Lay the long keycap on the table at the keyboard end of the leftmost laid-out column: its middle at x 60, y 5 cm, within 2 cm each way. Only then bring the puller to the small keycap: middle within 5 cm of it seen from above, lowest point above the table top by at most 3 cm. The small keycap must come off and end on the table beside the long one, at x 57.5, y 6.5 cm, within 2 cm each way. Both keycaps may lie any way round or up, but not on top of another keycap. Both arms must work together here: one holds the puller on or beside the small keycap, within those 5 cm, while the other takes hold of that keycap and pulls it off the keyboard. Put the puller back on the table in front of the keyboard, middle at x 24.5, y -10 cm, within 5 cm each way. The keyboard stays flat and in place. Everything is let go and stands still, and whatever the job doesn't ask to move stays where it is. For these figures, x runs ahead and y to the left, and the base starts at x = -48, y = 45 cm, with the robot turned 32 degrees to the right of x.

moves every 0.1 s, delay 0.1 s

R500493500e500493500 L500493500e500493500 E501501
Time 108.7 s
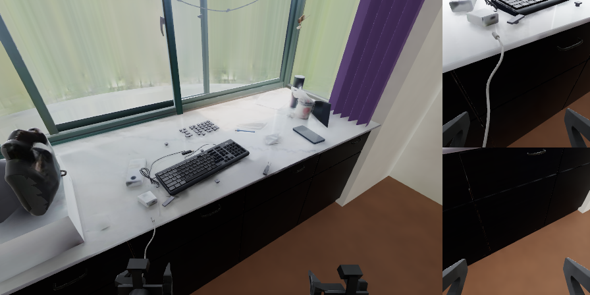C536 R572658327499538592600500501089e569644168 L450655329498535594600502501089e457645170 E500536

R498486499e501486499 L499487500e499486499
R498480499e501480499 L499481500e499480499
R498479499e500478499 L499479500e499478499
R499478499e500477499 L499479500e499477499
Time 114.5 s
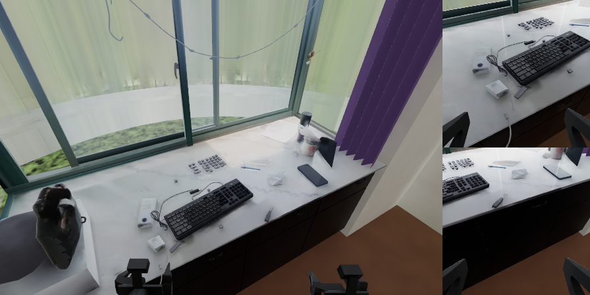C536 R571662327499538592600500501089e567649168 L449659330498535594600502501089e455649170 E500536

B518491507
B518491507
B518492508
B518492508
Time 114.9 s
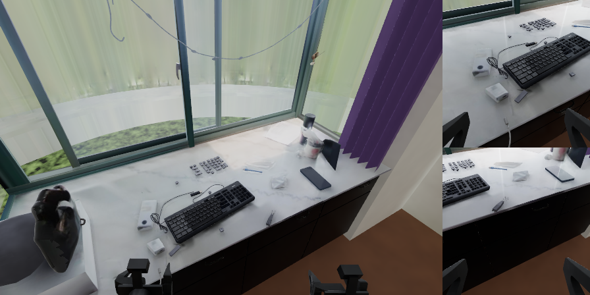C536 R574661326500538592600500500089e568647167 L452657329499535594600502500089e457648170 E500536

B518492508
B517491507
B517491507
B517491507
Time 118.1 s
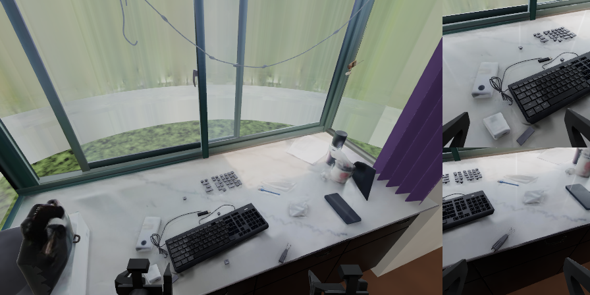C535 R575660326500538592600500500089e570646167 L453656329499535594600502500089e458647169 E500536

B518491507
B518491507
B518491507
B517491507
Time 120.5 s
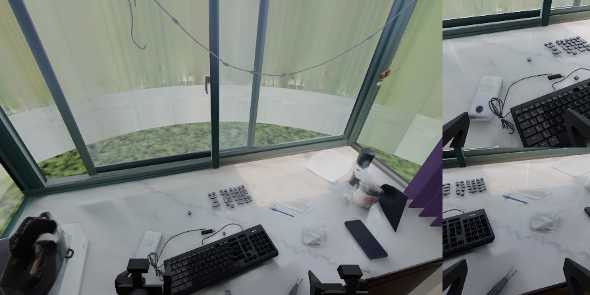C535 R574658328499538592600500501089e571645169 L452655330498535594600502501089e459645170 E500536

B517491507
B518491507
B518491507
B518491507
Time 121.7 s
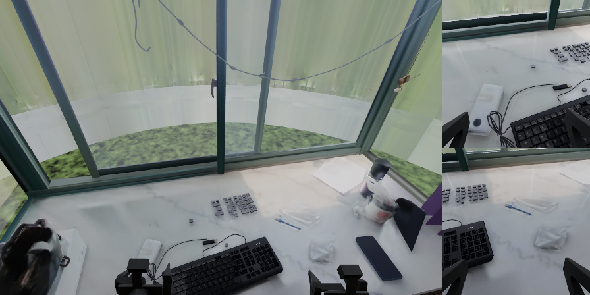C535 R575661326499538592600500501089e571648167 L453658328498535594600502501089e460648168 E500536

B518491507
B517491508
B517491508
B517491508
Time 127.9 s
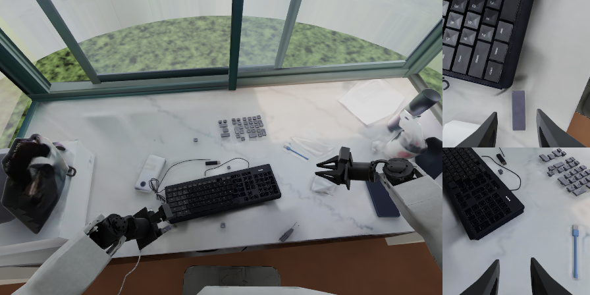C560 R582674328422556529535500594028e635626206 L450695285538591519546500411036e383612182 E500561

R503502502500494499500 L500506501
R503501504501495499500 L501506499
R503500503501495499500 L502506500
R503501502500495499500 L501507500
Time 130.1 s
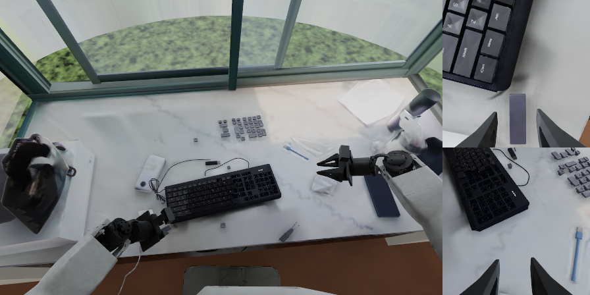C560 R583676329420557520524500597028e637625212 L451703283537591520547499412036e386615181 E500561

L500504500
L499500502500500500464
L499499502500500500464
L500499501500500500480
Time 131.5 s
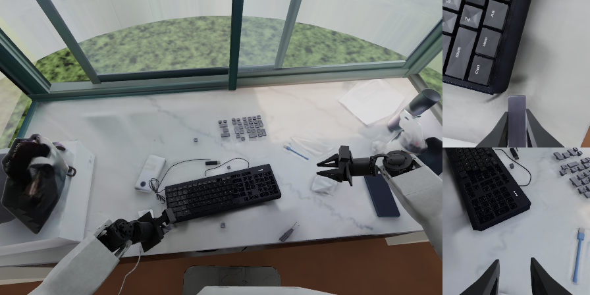C560 R583676328420557518522500598028e637625212 L451703284538590520547500412016e386616181 E500561

R501497503501496499500 L506467512
R501497502500497499500 L507473511
R500498500500496499500 L511483522501502500490
R500499499500496500500 L514492529500504500490
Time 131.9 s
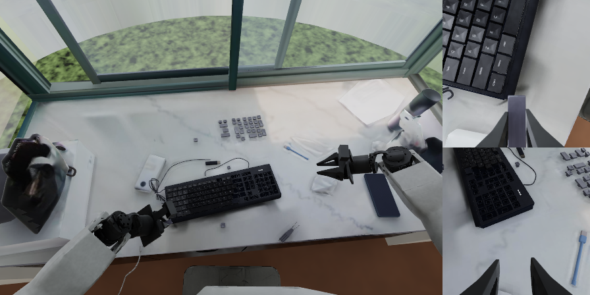C560 R583676329420558514517500599028e637624215 L454693287538590520547500412016e384615184 E500561

R501499500500497500500 L517494537500504500490
L510493531
R500499500500498499500 L511494533502502500490
R500499500500496499500 L515497533501503500490
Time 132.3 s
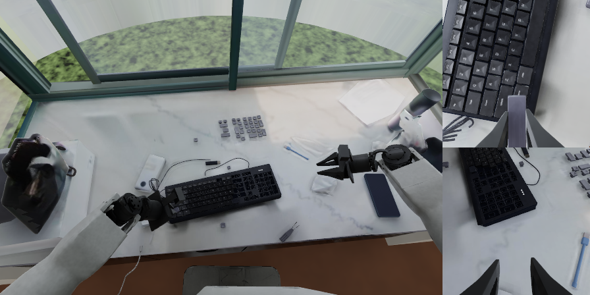C560 R583676329420559510513500599028e638624217 L459691299539590518542500409016e387621197 E500561

R500498500500496500500 L519499534
R501498502 L512494529501501500490
R500499500500498499500 L511494529502502500490
R500499499500496499500 L513497530501503500490
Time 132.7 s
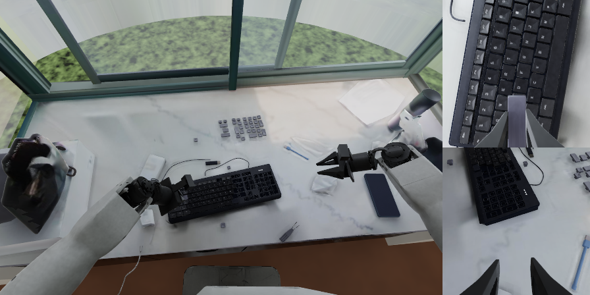C560 R583676329420559507509500600028e638624218 L466691309540590517539501408016e391626208 E500561

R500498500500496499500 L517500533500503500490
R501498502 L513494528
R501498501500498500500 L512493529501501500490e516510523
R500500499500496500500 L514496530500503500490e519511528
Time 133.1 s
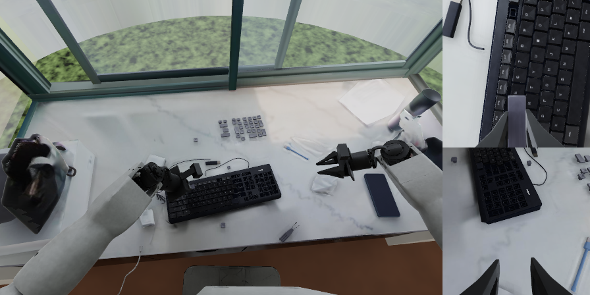C560 R583675329420560504505500600028e638623220 L471691319540590515535500406016e396630218 E500561

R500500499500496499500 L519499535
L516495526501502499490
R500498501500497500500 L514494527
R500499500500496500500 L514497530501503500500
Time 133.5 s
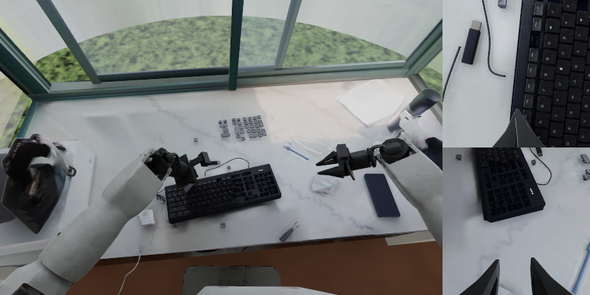C560 R583676328420560501501500600028e638623221 L477691328541590514533500405000e402632226 E500561

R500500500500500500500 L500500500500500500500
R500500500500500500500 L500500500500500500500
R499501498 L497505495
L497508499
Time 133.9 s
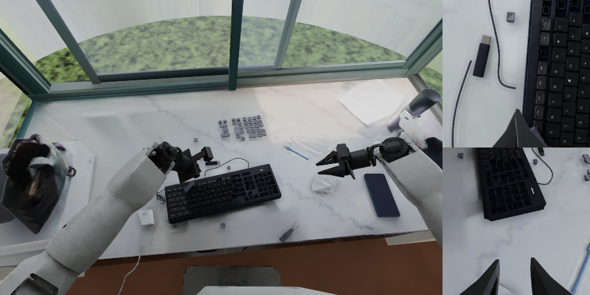C560 R583676329420560500500499600028e638623222 L479692331541590513531500405000e404633230 E500561

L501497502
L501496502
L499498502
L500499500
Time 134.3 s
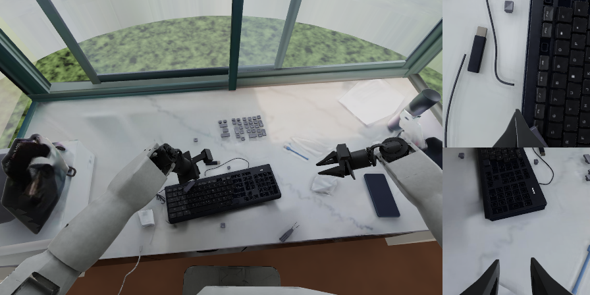C560 R584676328420560500500500600028e638623222 L478693331540591512531499405000e404633230 E500561

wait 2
L497499497501494499514
L494498494501487497511
L494500487500484496521
L497506481499485496512
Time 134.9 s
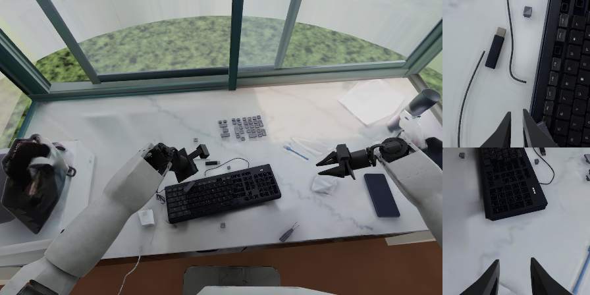C560 R584676328420560500499500600028e638623222 L476690334540589521542502409013e405635225 E500561

L499506481500485496519
L499503484501485496513
L501501489500491498507
L501502489499492498505e520508477
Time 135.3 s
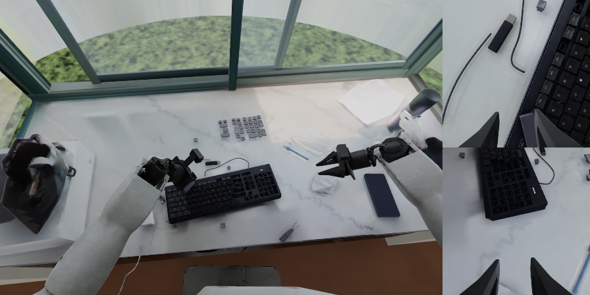C560 R584676328420560500499500600028e638623222 L473692329539587530560501420033e411639212 E500561

L498499492501490498505e524509475
L497498494502489497500
L503504486500491497500
L500503488500490498500
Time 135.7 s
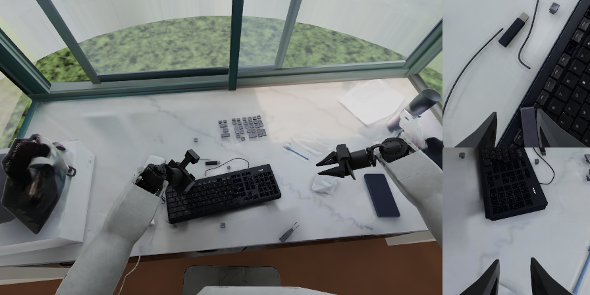C560 R584676328420560500499500600028e638623222 L472691327537585537570501429037e418642204 E500561

L497501492501489498500
L501500494500494498500
L503500495
L501500497
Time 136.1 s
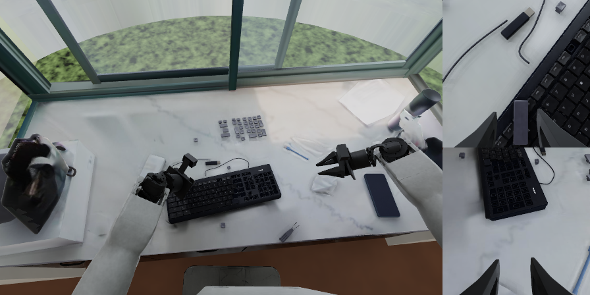C560 R584676328420560500499500600028e638623222 L472692324534584541577500437037e425644197 E500561

Le503500498
Le504500498
hold
L502499499
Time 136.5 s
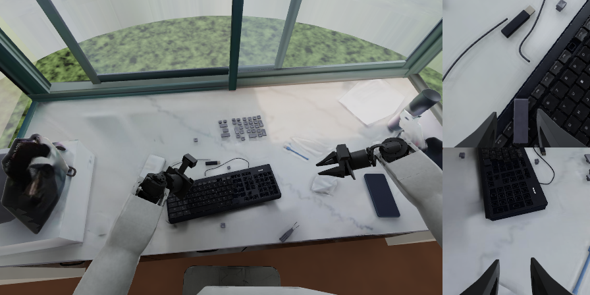C560 R584676328420560500499500600028e638623222 L471691325534584542578500437037e426644196 E500561

hold
hold
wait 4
L500505498501501499500
L500510496502501499500
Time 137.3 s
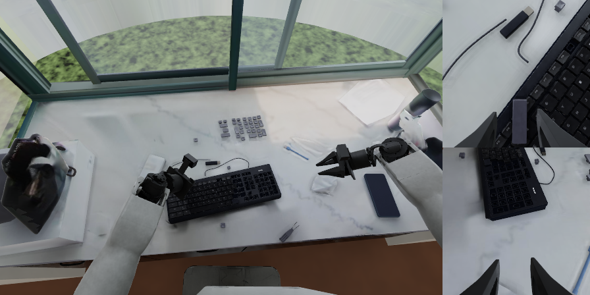C560 R584676328420560500499500600028e638623222 L471691325534584542578500437037e426644196 E500561

L500511494502501499500
L499509494
L499506498
L498506501e509501497
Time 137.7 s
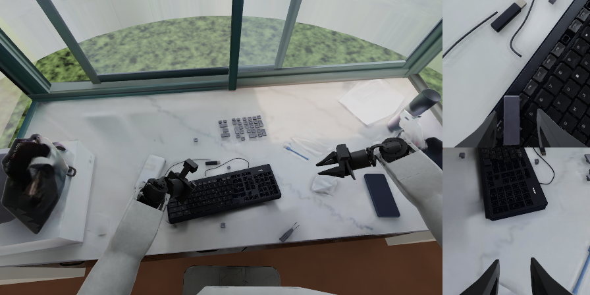C560 R584676328420560500499500600028e638623222 L472695322536583542576499435037e427644194 E500561

L499507501e511502497
L501507500
L501507499
L500504500500500499463
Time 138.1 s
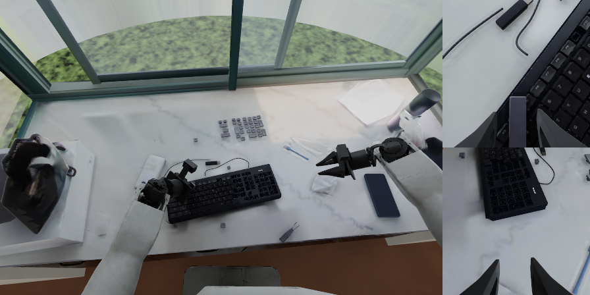C560 R584676328420560500499500600028e638623222 L471698323535583543577501436037e430645193 E500561

L500501500500500499463
L501500500501500499478
L501500500501500500486
L500500499500500500486
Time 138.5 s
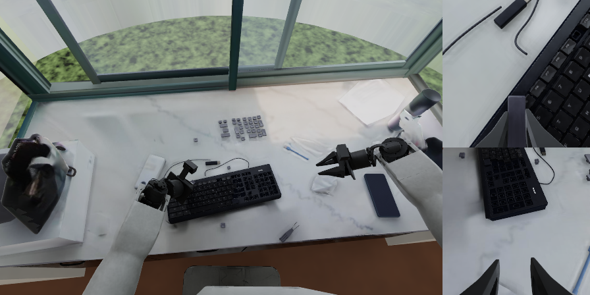C560 R584676328420560500499500600028e638623222 L471698323536583543577500436015e430645193 E500561

L500500499500500500486
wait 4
L500491499
L500483499
L506478510500503500490
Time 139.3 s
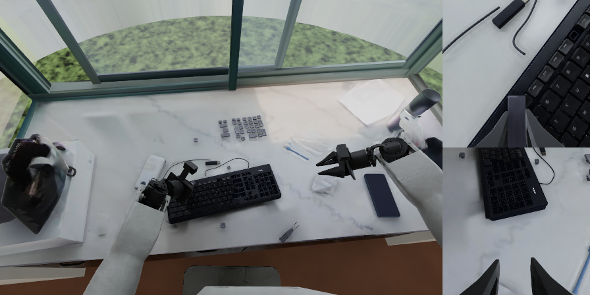C560 R584676328420560500499500600028e638623222 L471697323536583544577500436016e430645194 E500561

L510477521500507500490
L513483533501510500490
L514488539502511501490e495502547
L512493536502510501490e500501542
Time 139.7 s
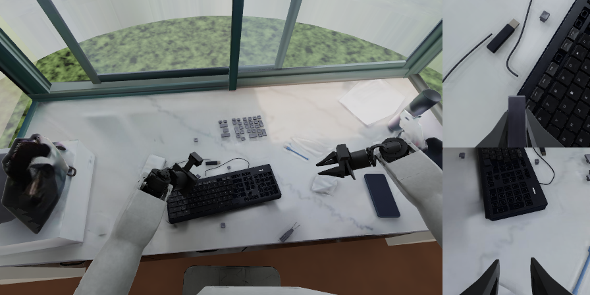C560 R584676328420560500499500600028e638623222 L476692328541583538570498428016e426645203 E500561

L515494535502510500490
L519495535501511500490
L517495536501511501490
L513492540502510501490
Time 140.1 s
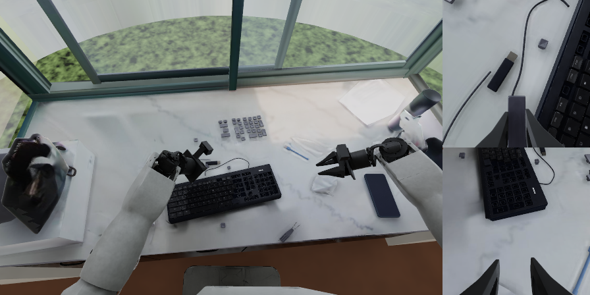C560 R584676328420560500499500600028e638623222 L486693341547583530556498417016e426645221 E500561

L513492540502510501490
L514493538502511501490
L517493537502511500490
L517493538501511500490e515490546
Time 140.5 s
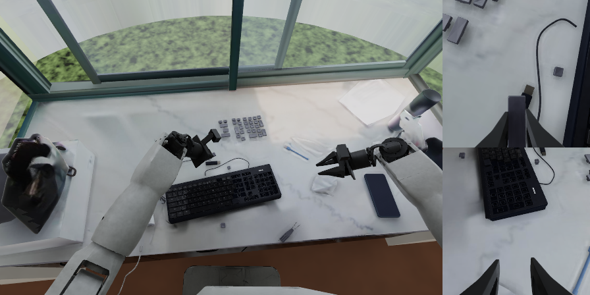C560 R584676328420560500499500600028e638623222 L491692354551583523543499410016e428642239 E500561

L518493537501511500490
L521493538502511500490
L520493537501511500490
L517493535501510500490
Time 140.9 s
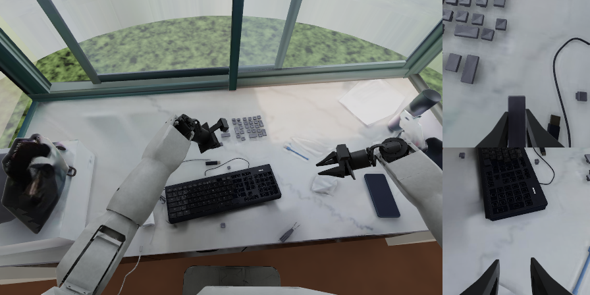C560 R584676328420560500499500600028e638623222 L499693366554583514527499404015e434638254 E500561

L510491524502505500490
L509495519501504500490
L510501515500506500490
L508504515500505501490
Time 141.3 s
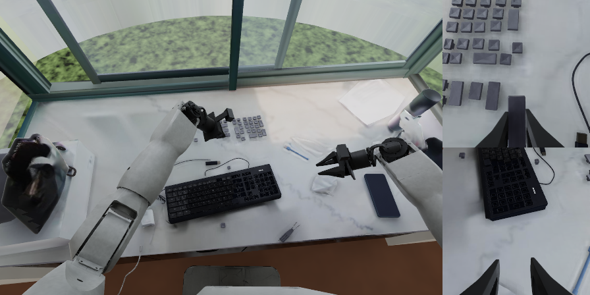C560 R584676328420560500499500600028e638623222 L503692374555582512520500402015e439634264 E500561

L509499514501504500490
L508494513501504500490
L504497509
L501502504
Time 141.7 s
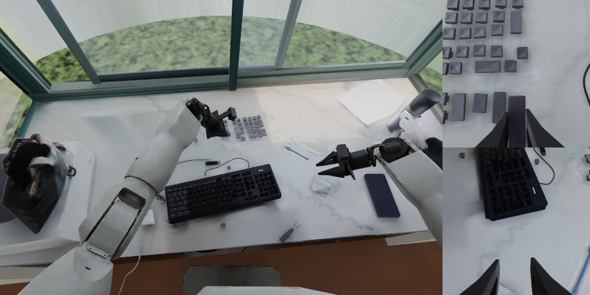C560 R584676328420560500499500600028e638623222 L505693378556583508515500401015e443631270 E500561

L501504502
L501506501
L502506501
L502503502
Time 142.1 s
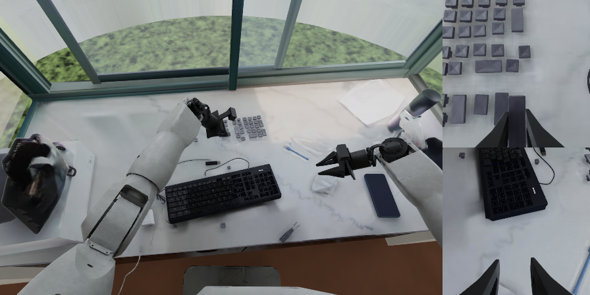C560 R584676328420560500499500600028e638623222 L505696378556583507514499401016e444631271 E500561

L501500502
L501498503
L501498502
L501497502
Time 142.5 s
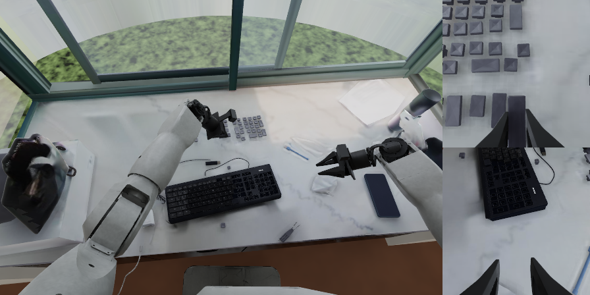C560 R584676328420560500499500600028e638623222 L505697377556583507514499401016e445631271 E500561

L501497502
L501498502
hold
L500497501
L499498501
hold
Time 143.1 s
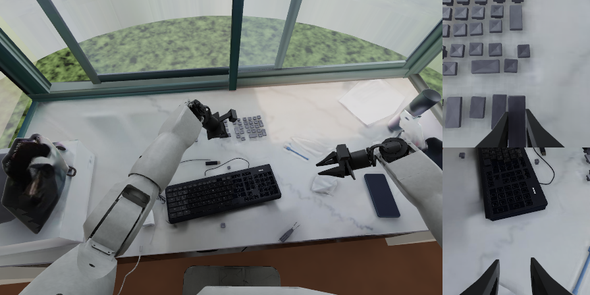C560 R584676328420560500499500600028e638623222 L506697378556583507514499401016e445631271 E500561

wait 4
L500505500500499500490
L499510499
L499512498500498500490
L500507498
L501506498
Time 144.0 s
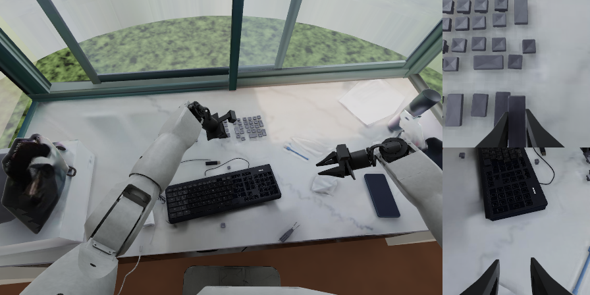C560 R584676328420560500499500600028e638623222 L505700378555583509516500401016e446631271 E500561

L501507498
L500508499
L500507500
L501507500
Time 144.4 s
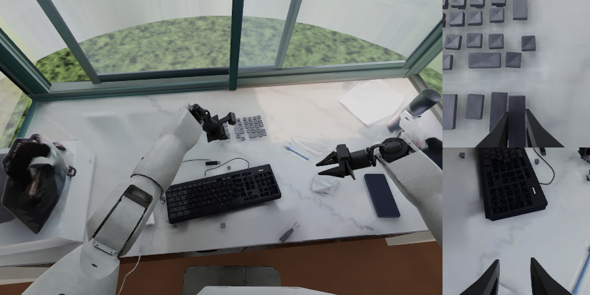C560 R584676328420560500499500600028e638623222 L505703378555583509516500401016e447631271 E500561

L501504499500500499515
L501502499500500500515
L500501499499500500513
hold
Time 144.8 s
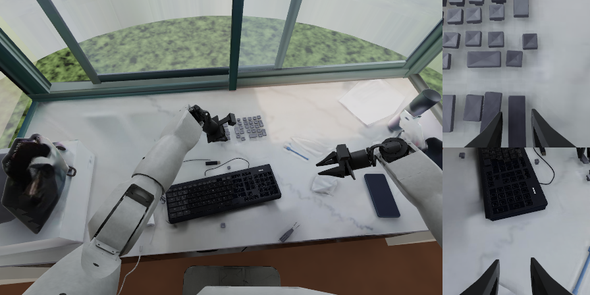C560 R584676328420560500499500600028e638623222 L505704378556583509516500401027e447631272 E500561

hold
L501499499
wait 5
L500491500
L500483499
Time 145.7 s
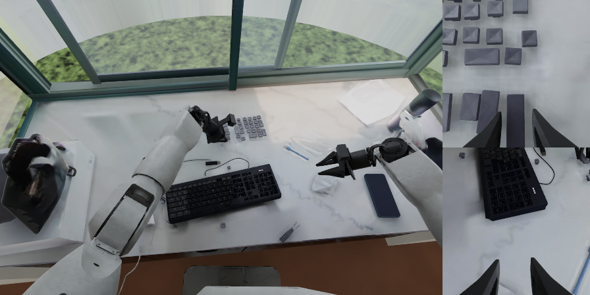C560 R584676328420560500499500600028e638623222 L505704378555583509516500401028e447631271 E500561

L502470496
L500463494
L505473484501497499500
L510488472501495498500
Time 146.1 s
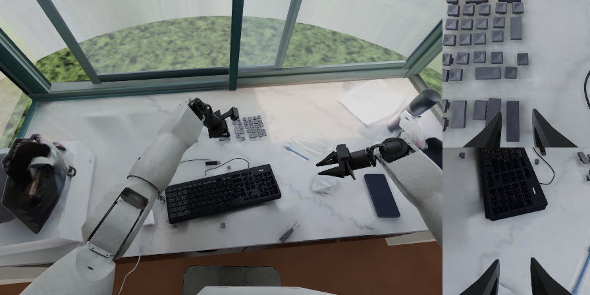C560 R584676328420560500499500600028e638623222 L507691377556582510516501401028e444632268 E500561

L514501463499495498500
L513507465498496499500
L511503474499497499500
L508500481
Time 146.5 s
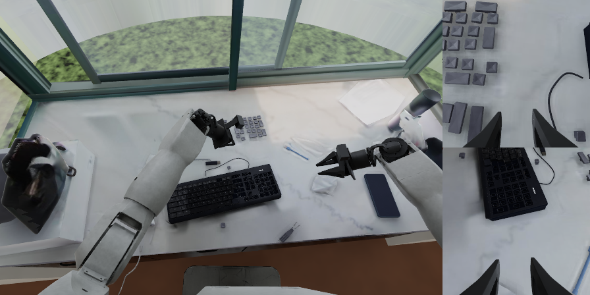C560 R584676328420560500499500600028e638623222 L513692363557581512522499403028e441639257 E500561

L506497488501498499500
L504499490
L502500491500498499500
L502502491
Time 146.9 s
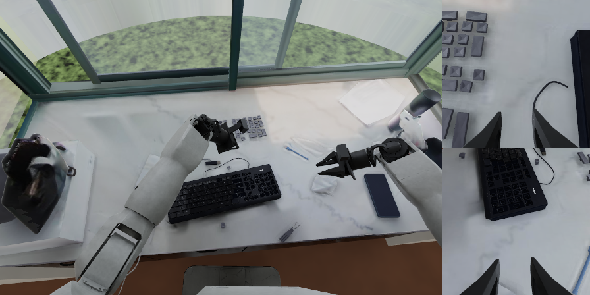C560 R584676328420560500499500600028e638623222 L516689360558580515524501403028e441641252 E500561

L502502492
L502499493500498500500
L503498494
L502500494
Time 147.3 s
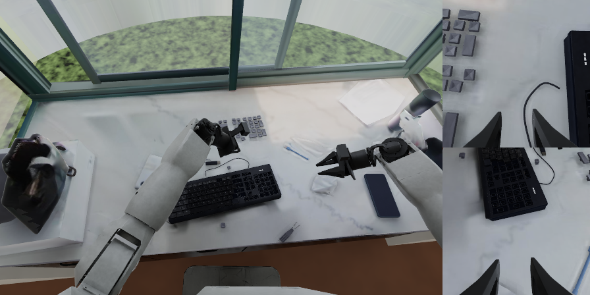C560 R584676328420560500499500600028e638623222 L517690357558580516526500403028e441642250 E500561

L500501497
hold
hold
hold
